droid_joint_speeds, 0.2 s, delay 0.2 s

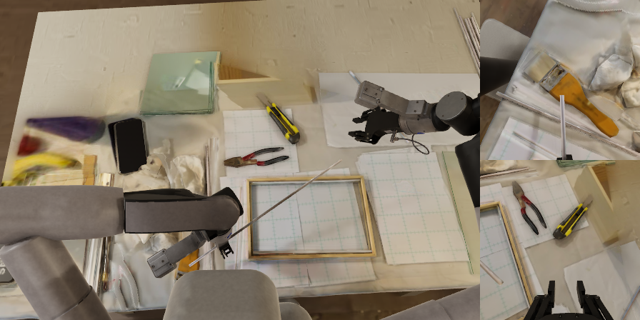R joints 124 72 -111 -85 45 30 70, 490 -306 192, 37 49 -79, 90 -41 17, 28. L joints -128 22 111 -118 5 -61 -55, 254 37 81, 5 4 -100, 87 49 7, 5. Camera 8 -13 1038, 44 -1 -90, -5 -100 -1

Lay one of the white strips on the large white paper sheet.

[0.09, -0.02, 0.04, -0.23, -0.02, 0.01, 0.09, 0.60, 0.09, -0.04, -0.13, 0.03, 0.20, -0.22, 0.02, 1.00]
